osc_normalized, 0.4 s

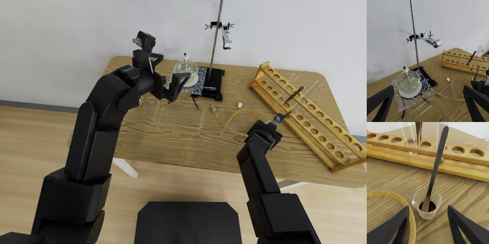R 533 -320 41, 62 -61 -48, -70 -71 0, 54. L 563 56 330, 72 -66 -22, -68 -73 0, 99. Base. Camera 217 27 631, 51 0 -86, 1 -100 0

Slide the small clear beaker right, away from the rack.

[0.060, -0.015, -0.066, 0.035, 0.000, 0.003, -0.09, 0.000, -0.002, 0.002, 0.000, 0.000, 0.000, -0.99, 0.000, 0.000, 0.000]
